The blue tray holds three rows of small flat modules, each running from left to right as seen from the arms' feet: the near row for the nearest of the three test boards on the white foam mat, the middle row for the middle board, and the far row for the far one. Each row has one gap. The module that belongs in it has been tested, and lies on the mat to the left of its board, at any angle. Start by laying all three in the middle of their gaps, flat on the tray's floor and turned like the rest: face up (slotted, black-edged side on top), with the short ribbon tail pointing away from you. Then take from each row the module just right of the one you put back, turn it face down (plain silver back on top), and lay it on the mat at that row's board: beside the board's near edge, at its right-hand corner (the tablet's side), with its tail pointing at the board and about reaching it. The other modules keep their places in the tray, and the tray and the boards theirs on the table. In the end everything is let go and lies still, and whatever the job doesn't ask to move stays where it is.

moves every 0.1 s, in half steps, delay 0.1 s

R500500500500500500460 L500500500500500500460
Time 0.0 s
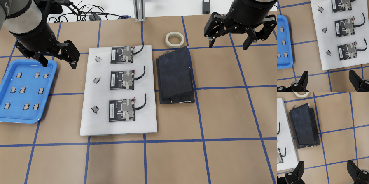C565 R556606334502600500599498485088 L435613326498600501599502488087

R500500500500500500460 L500500500500500500460
R500500500500500500460 L500500500500500500460
hold
R500500500500500500462 L500500500500500500460
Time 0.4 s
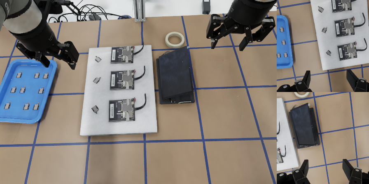C565 R556606334502600500599498485057 L435613326498600501599502488063

R500500500500500500478 L500500500500500500471
R500500500500500500486 L500500500500500500485
R500500500500500500486 L500500500500500500486
L500500500500500500491
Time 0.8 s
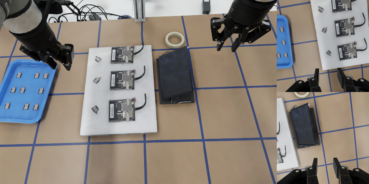C565 R556606334502600500599498485035 L435613326498600501599502488039

hold
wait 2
L500504508500498500500
L500518528500490500500
L501540562500478500500
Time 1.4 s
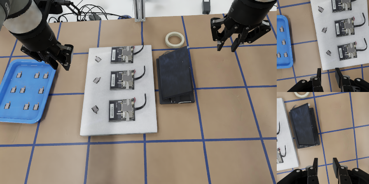C565 R556606334502600500599498485034 L435613326498600501599502489033

L503566600501464499500
L505596636501450499500
L506628664501438499500
L507660685501428499500
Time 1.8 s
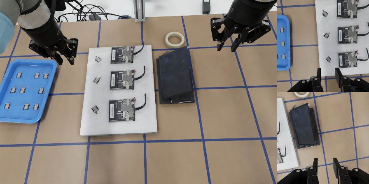C565 R556606334502600500599498485034 L435621336499600501600501502033

L509688695500420497500
L507652651499438499500
L508668647499434499500
L508682641500434500500
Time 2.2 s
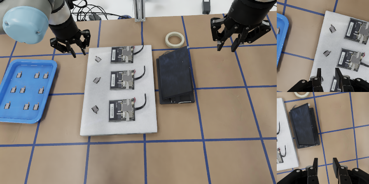C565 R556606334502600500599498485034 L436640358499600500595501531033

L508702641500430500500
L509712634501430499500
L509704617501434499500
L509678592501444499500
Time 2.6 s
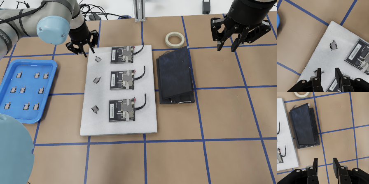C565 R556606334502600500599498485034 L436663375499600500582501557033

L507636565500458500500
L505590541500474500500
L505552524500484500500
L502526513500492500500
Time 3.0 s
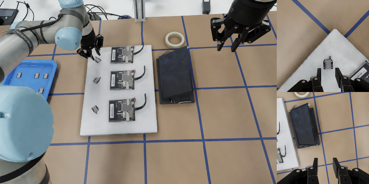C565 R556606334502600500599498485034 L437680384500600500570500571033

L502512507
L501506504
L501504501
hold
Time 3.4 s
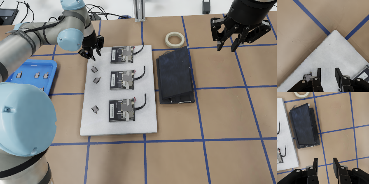C565 R556606334502600500599498485034 L437683385500600500568500573033

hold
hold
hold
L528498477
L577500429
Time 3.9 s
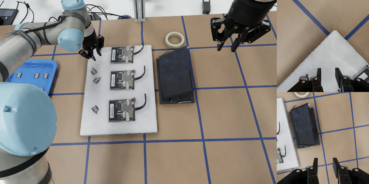C565 R556606334502600500599498485034 L437683385500600500568500573033

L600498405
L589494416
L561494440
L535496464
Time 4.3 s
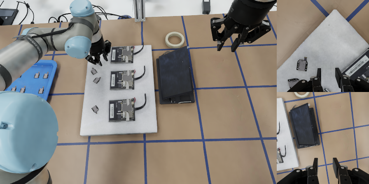C565 R556606334502600500599498485034 L447683376500600500568501573033

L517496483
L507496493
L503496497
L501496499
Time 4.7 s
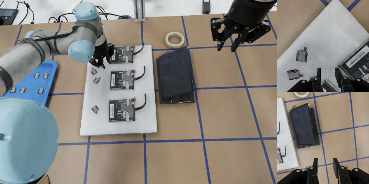C565 R556606334502600500599498485034 L450683373500600500568500573033

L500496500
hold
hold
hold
